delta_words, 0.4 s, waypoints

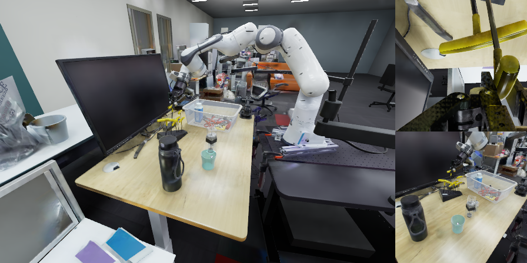R -154 313 913, -33 67 -67, 90 0 -44, 15. Camera 531, 0 47 88, 100 0 0

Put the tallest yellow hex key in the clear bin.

R right 5 up 8 tipaway 0 close 15
